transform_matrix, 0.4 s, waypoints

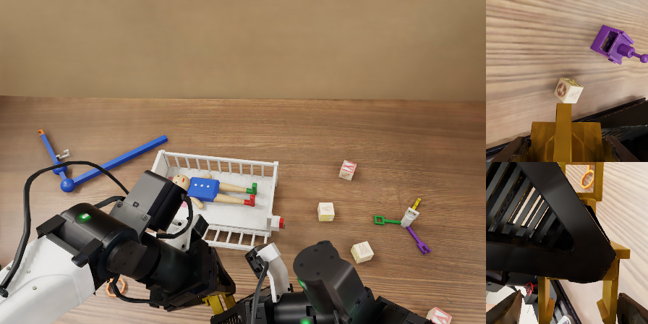R 141 43 142, 6 88 -47, 51 -43 -75, 57. L 176 63 150, -2 -59 -81, 20 -79 58, 39. Camera 7 -5 703, 60 6 -80, 5 -100 -4
right matrix: 0.860 0.507 0.057 0.141 0.194 -0.428 0.883 0.043 0.472 -0.749 -0.466 0.142; gripper: 0.057
left matrix: 0.980 0.200 -0.016 0.176 0.152 -0.793 -0.590 0.063 -0.131 0.575 -0.807 0.150; gripper: 0.039

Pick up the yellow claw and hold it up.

right matrix: 0.857 0.511 0.070 0.140 0.182 -0.427 0.886 0.026 0.482 -0.746 -0.459 0.153; gripper: 0.058
left matrix: 0.980 0.198 -0.016 0.176 0.150 -0.794 -0.590 0.063 -0.130 0.576 -0.807 0.150; gripper: 0.027
